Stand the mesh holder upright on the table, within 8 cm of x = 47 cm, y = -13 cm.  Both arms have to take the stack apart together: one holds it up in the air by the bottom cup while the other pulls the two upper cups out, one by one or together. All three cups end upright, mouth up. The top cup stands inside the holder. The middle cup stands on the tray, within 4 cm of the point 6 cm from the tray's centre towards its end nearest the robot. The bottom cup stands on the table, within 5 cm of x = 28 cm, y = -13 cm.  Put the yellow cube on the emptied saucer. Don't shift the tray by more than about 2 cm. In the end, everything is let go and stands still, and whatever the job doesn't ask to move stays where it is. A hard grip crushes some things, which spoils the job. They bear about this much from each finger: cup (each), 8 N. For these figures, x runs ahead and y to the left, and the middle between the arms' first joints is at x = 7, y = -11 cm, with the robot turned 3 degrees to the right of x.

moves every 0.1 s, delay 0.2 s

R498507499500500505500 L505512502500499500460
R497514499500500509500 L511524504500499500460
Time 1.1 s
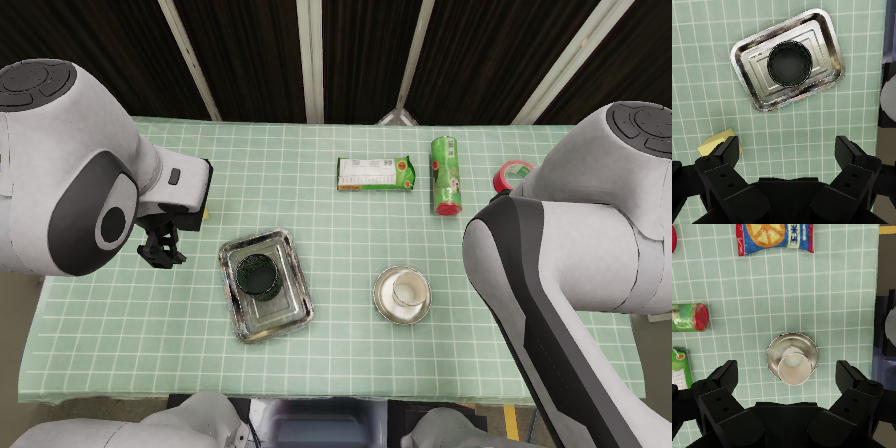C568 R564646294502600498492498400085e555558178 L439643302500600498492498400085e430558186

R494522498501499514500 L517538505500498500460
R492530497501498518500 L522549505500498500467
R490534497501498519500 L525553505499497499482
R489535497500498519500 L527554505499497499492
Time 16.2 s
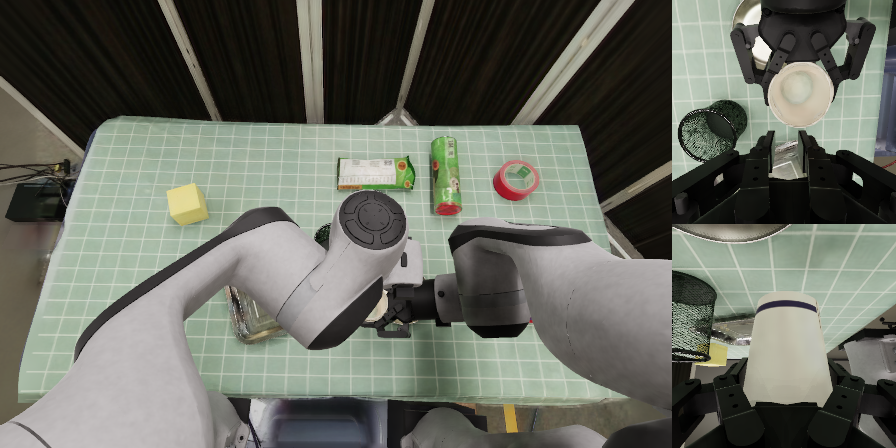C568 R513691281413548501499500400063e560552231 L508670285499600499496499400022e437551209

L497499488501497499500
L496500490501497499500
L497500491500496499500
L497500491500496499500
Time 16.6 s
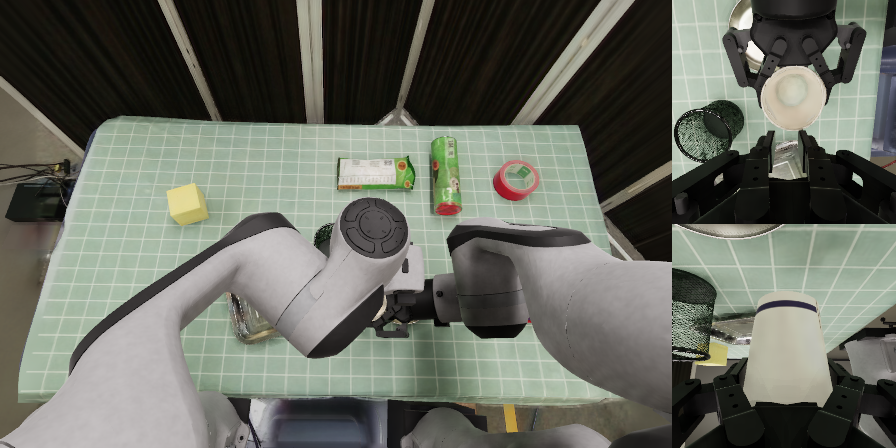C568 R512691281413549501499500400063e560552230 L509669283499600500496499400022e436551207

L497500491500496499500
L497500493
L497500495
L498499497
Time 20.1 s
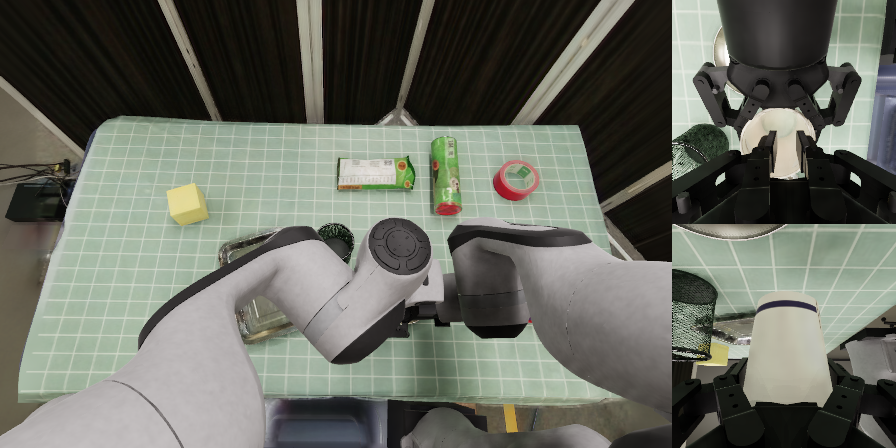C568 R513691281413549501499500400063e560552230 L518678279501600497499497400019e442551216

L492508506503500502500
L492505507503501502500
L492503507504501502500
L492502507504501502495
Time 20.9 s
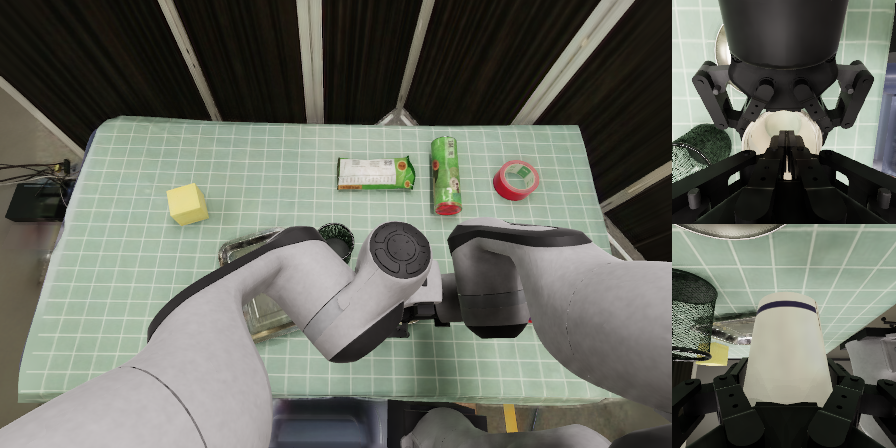C568 R513691281413548501499500400063e560552230 L518680280500600499499499400007e443551218

L498499500500500500486
L499499500500500500487
hold
hold
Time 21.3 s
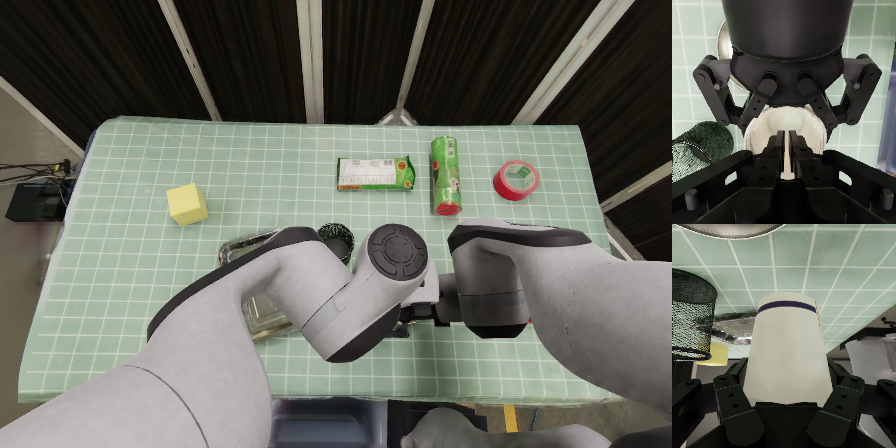C568 R513691281413548501499500400063e560552230 L517681280500600500499500400005e443551218

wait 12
L499498500500500500514
L499498500500500500508
L499498500500500500507
hold
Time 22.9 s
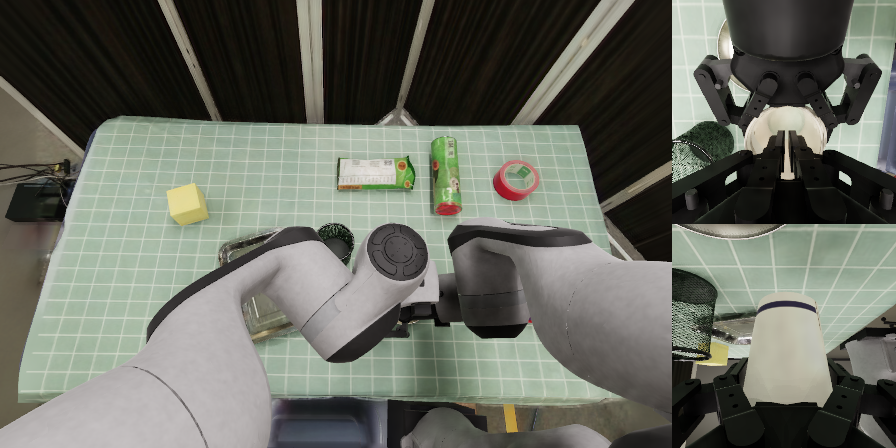C568 R513691281413548501499500400063e560552230 L517681281500600500499500400011e443551218

L499499499500500500525
L499500499500500500526
L499500499500500500525
L499501498499500500513
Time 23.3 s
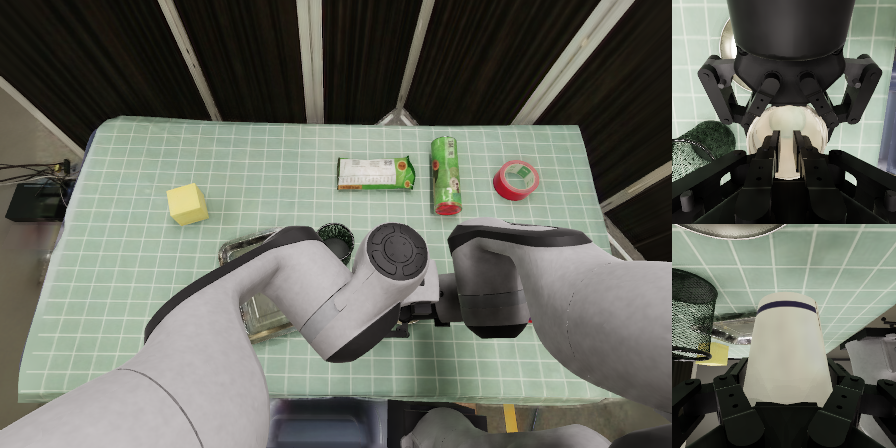C568 R513691281413548501499500400063e560552230 L517680281500600500499500400019e443551218

hold
hold
hold
hold
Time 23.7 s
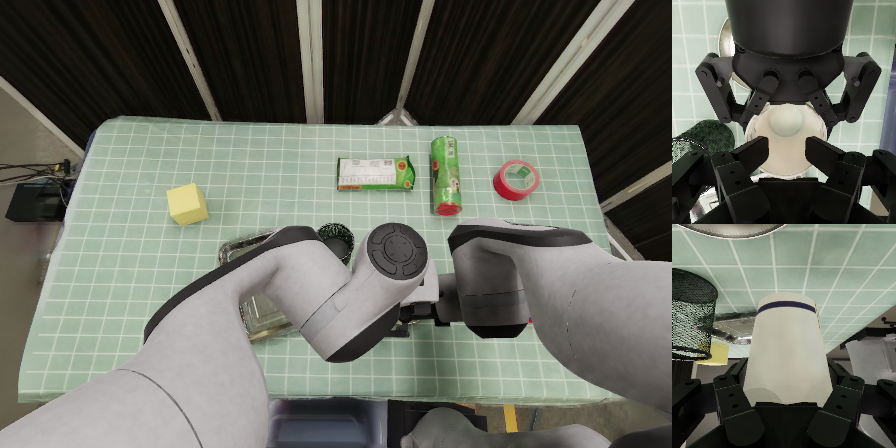C568 R513690281412548501499500400063e560552230 L516680281499600500499500400038e443551217

hold
hold
L502500500
L502500500
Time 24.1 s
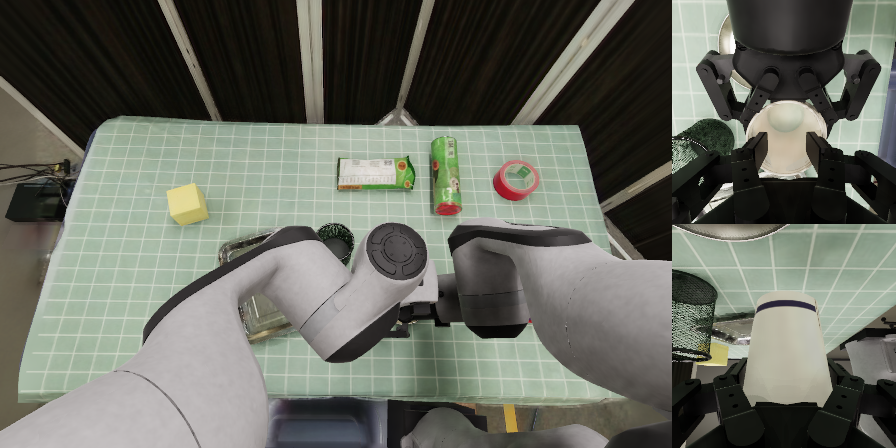C568 R513691281413548501499500400063e560552231 L516680281499600500499500400038e443551217

L502497500
L502493499
L502488499
L501483499
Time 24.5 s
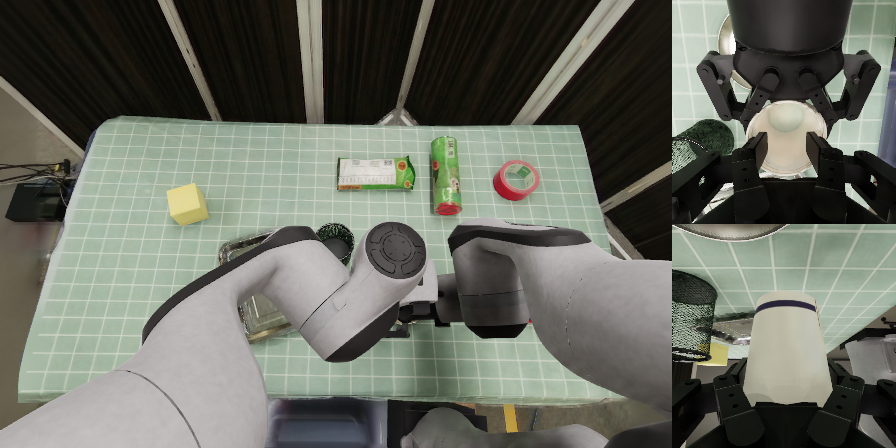C568 R513691281413548501499500400063e560552231 L516680281500600499499499400038e443551217

L501477499
L502472499
L502459499
L502449499
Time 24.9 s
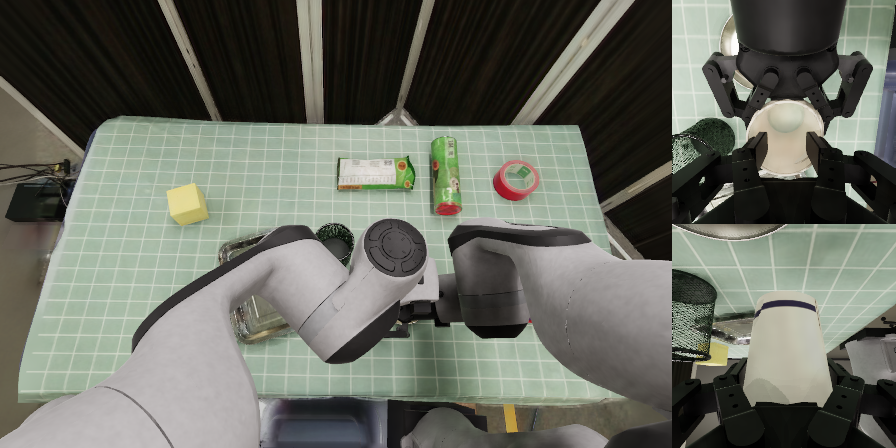C568 R513691281412548501499500400063e560552231 L516676280500600499499499400038e441551213

L502435500
L502425500
L495430514
L489440527
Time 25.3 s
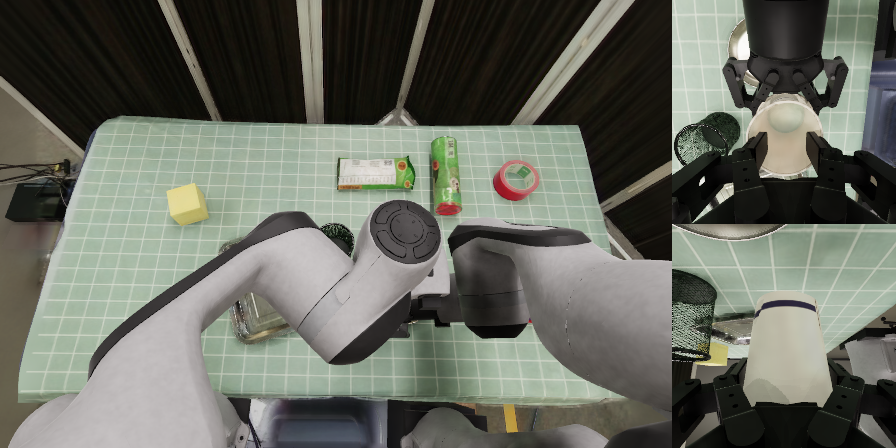C568 R513691281412548501499500400063e560552231 L516663280500600499499499400038e437551207

L483465539
L478488547
L476504552500499503500
L482509541500500504500
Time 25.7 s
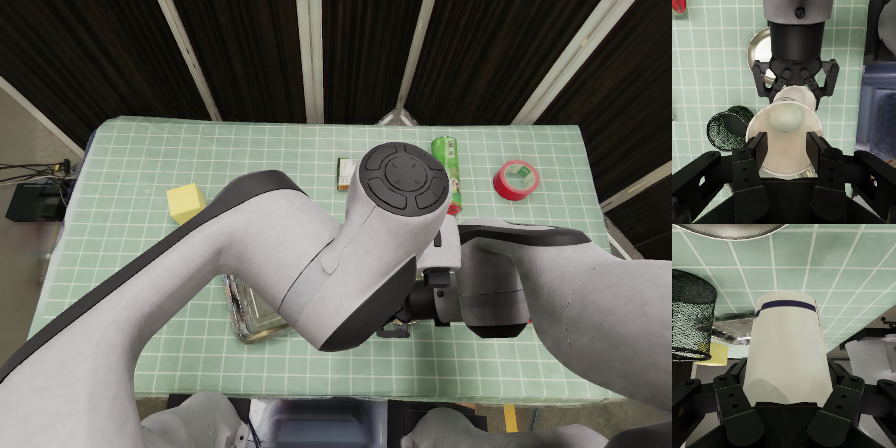C568 R513691281412548501499500400063e560552231 L514645286503600500498500400038e432553201

L486511543500500504500
L488512547500501504500
L486512554501501504500
L489511547500500504500
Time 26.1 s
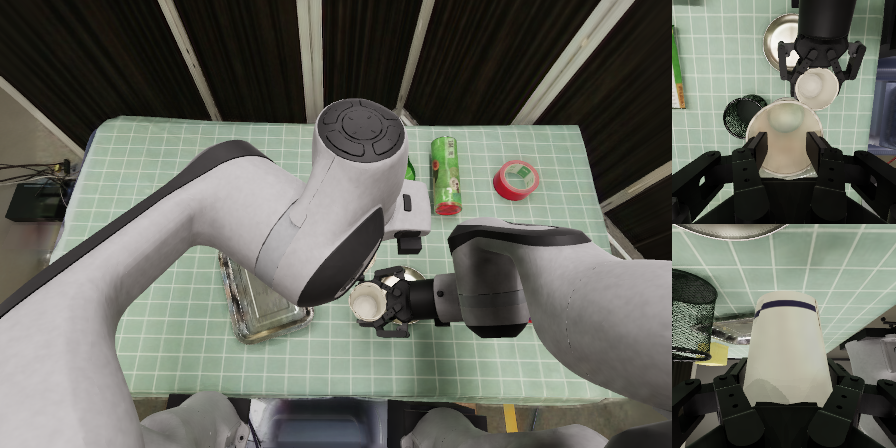C568 R513691281412548501499500400063e560552231 L507645296503600500499500400038e434552204

L490519545500500503500
L490527544500500503500
L490532543501500503500
L492541535501500503500
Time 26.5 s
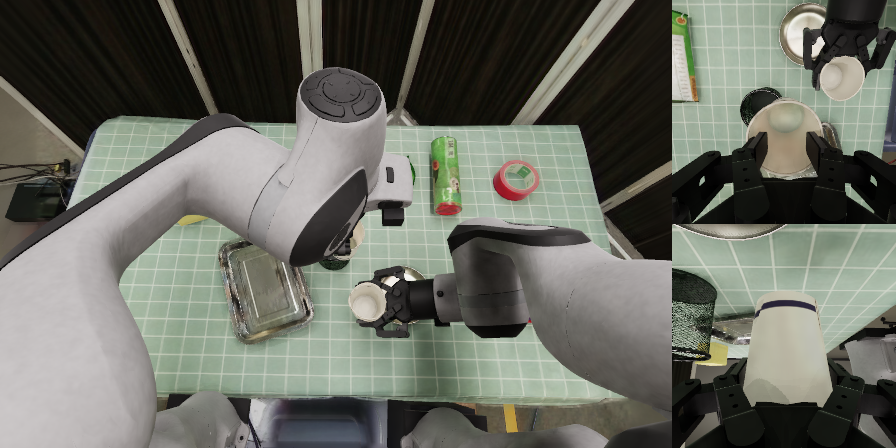C568 R513691281412548501499500400063e560552231 L503648306503600499499499400038e436551211

L495548528500501503500
L498547520500501503500
L498551515500501504500
L498553512501501504500
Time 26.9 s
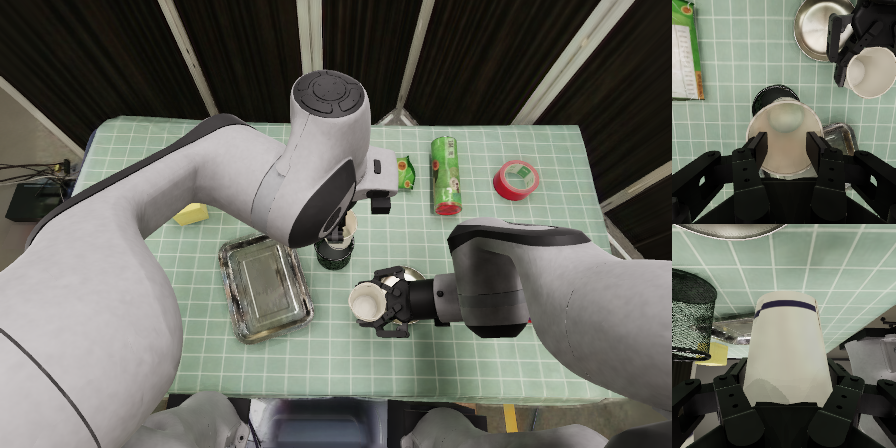C568 R513691281412548501499500400063e560552231 L501657313503600499499499400038e439550219

L498548511501500503500
L499550510501500503500
L500551509502500503500
L501548509502499503500
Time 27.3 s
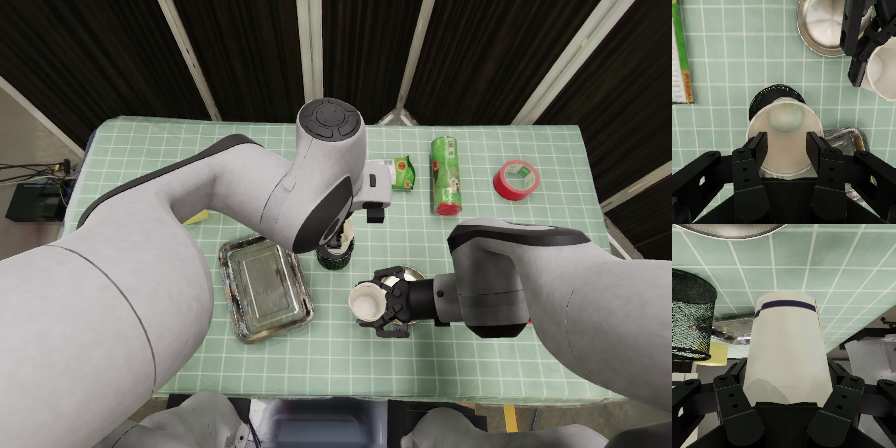C568 R513691281412548501499500400063e560552231 L500670314502600498498498400038e442551227

L502546508
L502540507
L503535507
L502530507
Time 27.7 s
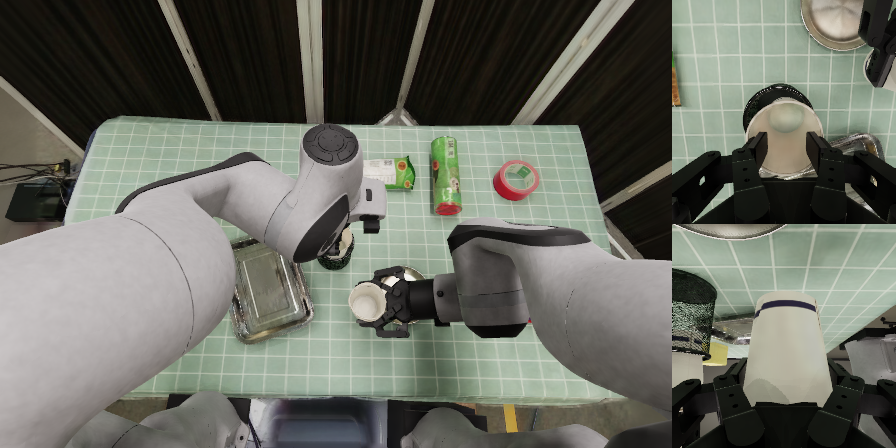C568 R513691281412548501499500400063e560552231 L500682314501600499498499400038e444552234

L502525507
L502522507
L502520507
L501520507
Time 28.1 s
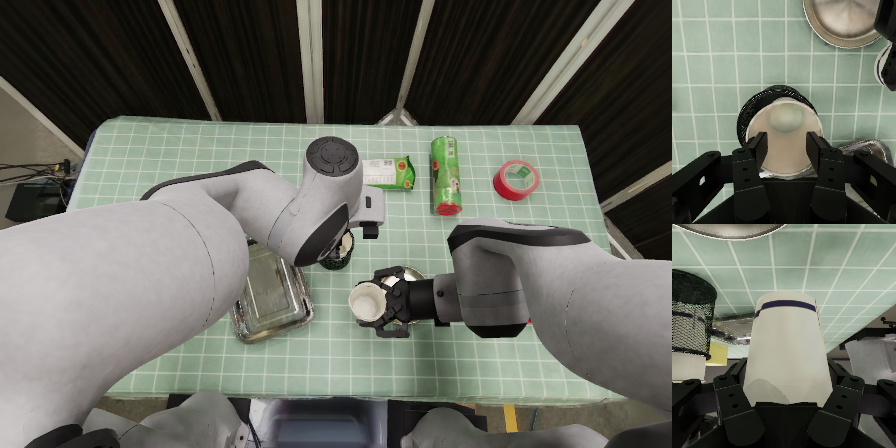C568 R513691281412548501499500400063e560552231 L500688314501600499498499400038e446553239

L501520507
L501521507
L501519507
L501516507
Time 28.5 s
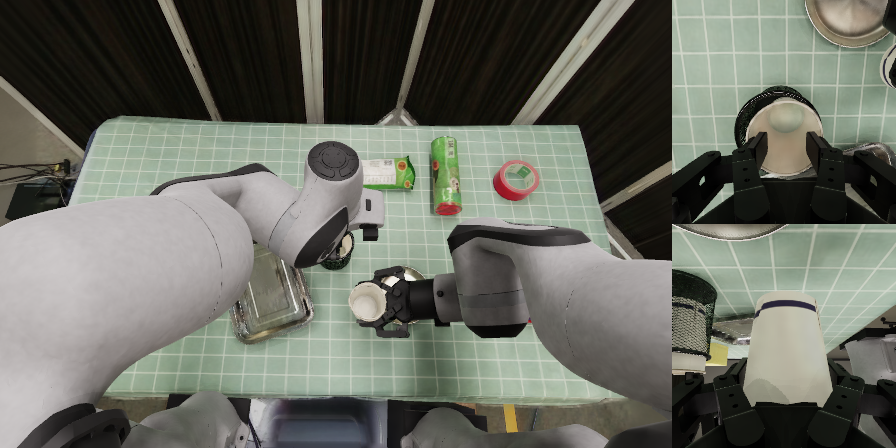C568 R513691281413548501499500400063e560552231 L500691314501600499498499400038e446554242

L501513507
L501511507
L501510507
L501509506
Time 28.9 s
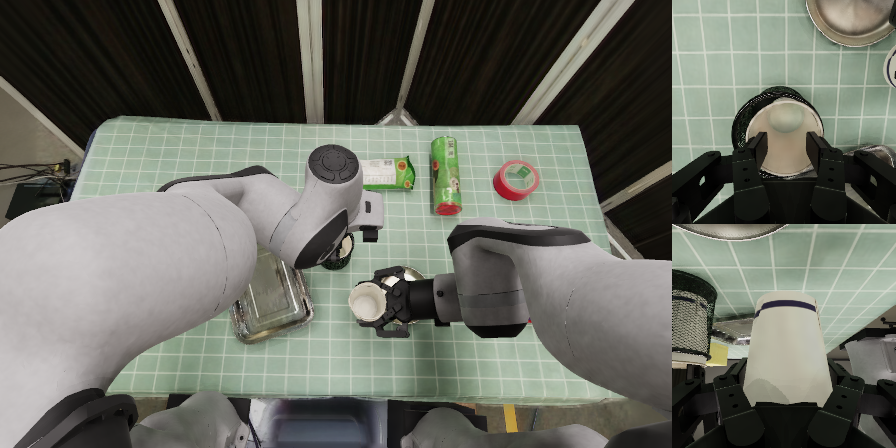C568 R513691281413549501499500400063e560552231 L500693314500600499498499400038e447554243

L502507504
L503504504
L504500503
L503498502
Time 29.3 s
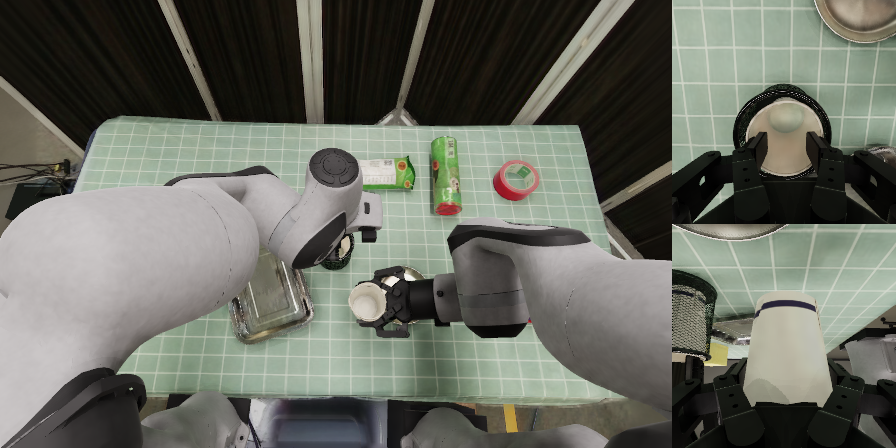C568 R513691281413549501499500400063e560552231 L500695315499600500499500400038e447555246

L502497501
L500498499
L498499499
L498499498
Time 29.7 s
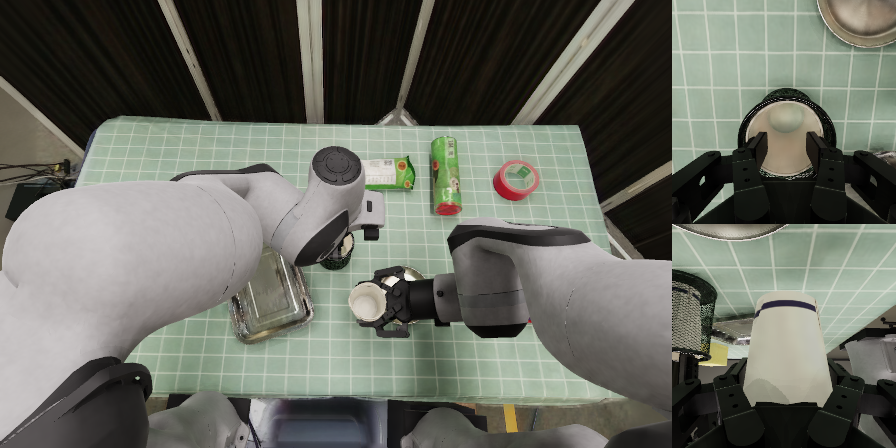C568 R513691281413549501499500400063e560552231 L501695316500600500499500400038e448556247

L498499498
L498499498
L498499498
L498499498
L498499498
L498499499
L499499499
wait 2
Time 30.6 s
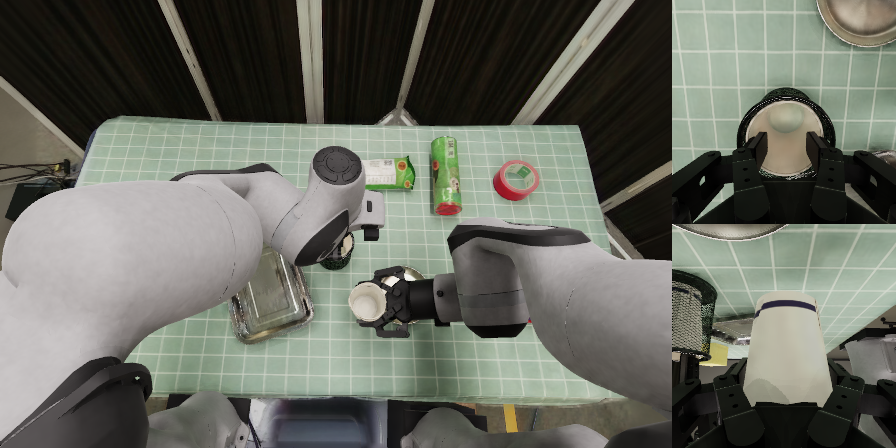C568 R513691281413549501499500400063e560552231 L501695316500600500499500400038e448556247

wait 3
L499499500500500500475
L499499499500500500475
L499499500500500500476
L499499500500500500490
hold
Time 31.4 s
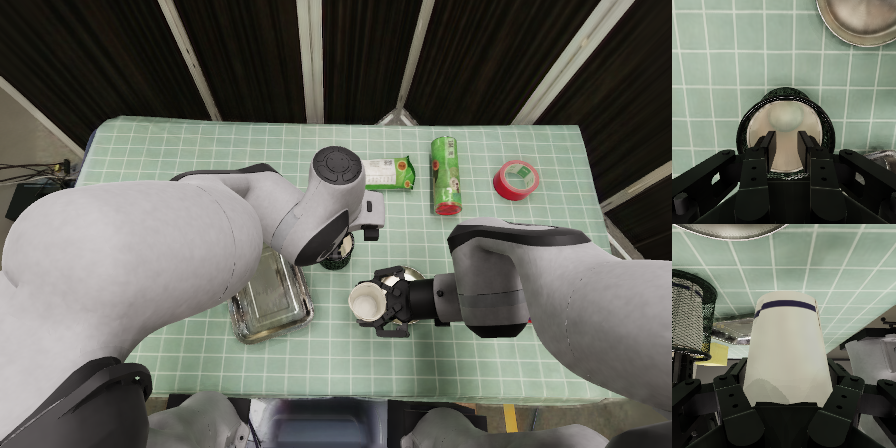C568 R513691281413548501499500400063e560552231 L501695316499600500499500400018e448556247

hold
L500500500
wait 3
L500484500500500500492
L500469500500500500492
L501446499500500500492
L504428497
